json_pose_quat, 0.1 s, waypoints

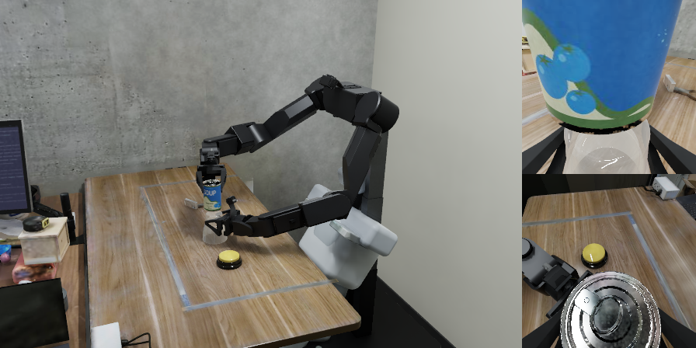R 587 59 202, 18 81 -56, 98 -21 1, 65. L 586 53 80, 66 -75 -6, -75 -66 2, 70. Camera 1006 1678 870, -33 -88 -34, -94 35 0
{"right": {"position": [0.587, 0.059, 0.202], "rotation": [0.292, -0.685, -0.555, -0.370], "gripper": 0.065}, "left": {"position": [0.586, 0.053, 0.080], "rotation": [0.289, 0.664, -0.294, 0.624], "gripper": 0.070}}

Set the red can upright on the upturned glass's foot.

{"right": {"position": [0.586, 0.057, 0.186], "rotation": [0.293, -0.688, -0.555, -0.364], "gripper": 0.024}, "left": {"position": [0.585, 0.053, 0.078], "rotation": [0.291, 0.668, -0.295, 0.619], "gripper": 0.029}}
